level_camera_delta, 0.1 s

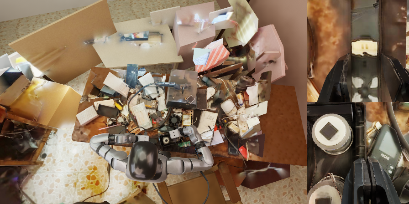R 128 1056 118, -65 76 -2, -23 -17 96, 3. L -45 1083 70, 58 82 -2, -4 0 -100, 37. Camera 1096, 1 95 31, 100 -1 0

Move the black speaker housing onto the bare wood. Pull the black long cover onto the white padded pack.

R500500500500500500497 L497488500500501499463
